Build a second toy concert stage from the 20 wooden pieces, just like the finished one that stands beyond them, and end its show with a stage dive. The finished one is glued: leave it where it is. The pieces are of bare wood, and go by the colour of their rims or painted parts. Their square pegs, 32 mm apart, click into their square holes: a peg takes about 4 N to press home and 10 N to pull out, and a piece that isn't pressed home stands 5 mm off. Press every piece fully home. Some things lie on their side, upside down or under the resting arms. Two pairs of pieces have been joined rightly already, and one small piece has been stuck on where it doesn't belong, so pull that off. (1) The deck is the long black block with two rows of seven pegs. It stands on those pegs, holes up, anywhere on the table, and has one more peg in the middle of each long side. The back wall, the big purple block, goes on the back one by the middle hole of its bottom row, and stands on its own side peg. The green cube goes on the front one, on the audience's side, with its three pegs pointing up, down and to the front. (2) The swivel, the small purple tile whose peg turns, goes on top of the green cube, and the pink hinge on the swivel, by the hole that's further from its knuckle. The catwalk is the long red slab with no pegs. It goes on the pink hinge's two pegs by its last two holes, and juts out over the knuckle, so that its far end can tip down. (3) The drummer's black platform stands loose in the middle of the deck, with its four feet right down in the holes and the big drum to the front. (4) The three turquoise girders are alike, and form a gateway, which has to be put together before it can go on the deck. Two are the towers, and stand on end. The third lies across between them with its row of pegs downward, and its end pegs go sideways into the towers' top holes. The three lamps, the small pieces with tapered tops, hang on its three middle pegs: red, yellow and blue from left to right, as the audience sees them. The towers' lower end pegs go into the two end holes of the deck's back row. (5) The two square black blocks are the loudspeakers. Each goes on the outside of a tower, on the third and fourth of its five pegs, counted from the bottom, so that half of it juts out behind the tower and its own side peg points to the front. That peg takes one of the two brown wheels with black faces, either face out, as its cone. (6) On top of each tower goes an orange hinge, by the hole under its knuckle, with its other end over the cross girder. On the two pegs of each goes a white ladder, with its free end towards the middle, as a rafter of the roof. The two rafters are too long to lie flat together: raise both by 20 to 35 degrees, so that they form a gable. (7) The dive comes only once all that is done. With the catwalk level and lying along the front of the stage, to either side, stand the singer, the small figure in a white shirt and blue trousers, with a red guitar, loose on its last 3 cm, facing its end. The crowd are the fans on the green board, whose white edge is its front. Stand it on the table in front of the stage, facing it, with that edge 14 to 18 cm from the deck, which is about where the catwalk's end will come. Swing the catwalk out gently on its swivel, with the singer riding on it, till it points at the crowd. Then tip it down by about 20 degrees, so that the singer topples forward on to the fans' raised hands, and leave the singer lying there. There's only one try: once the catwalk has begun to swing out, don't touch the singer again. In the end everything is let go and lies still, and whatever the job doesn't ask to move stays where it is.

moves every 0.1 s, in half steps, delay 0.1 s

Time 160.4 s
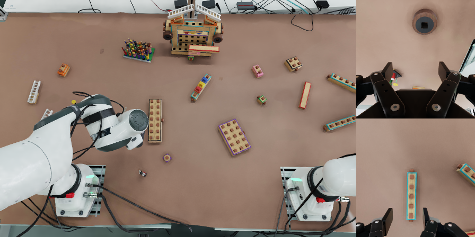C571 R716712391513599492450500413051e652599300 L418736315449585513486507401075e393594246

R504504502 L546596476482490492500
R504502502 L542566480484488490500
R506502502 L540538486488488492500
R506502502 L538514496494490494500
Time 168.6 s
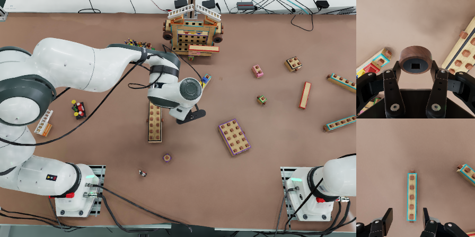C571 R717712391514599492449500414051e652599300 L500734353495596528405504470051e404609311

L669524595512562498490
L669528595514560498490
L671528597516556498490
L671530599516554498490
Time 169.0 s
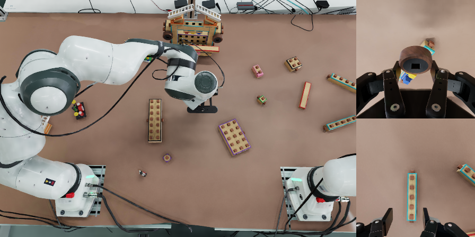C571 R717712391514599492449500414051e652599300 L526733366509593534401506510051e414622319

L669534599518550500490
L669536603520546500490
L663554601520542500490
L657570601522540500490
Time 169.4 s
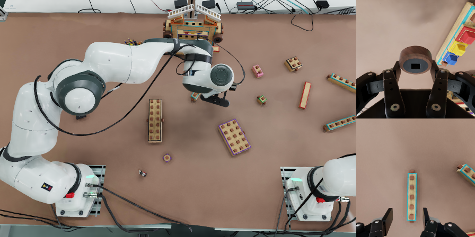C571 R717712391514599492449500414051e652599300 L547732376519591538407505536051e425636322

L617602583518528502490
L579630569514516502490
L544638552510504502490
L522630544506498502490
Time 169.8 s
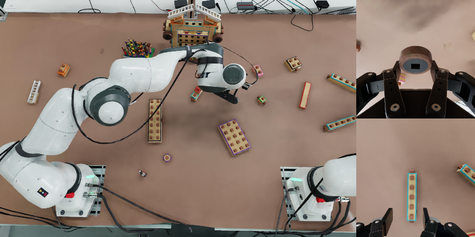C571 R717712391514599492449500414051e652599300 L566743383527588540415502553051e438657320

L506600538506496502490
L498574534506494502490
L492554530506494502490
L490546528506492502490
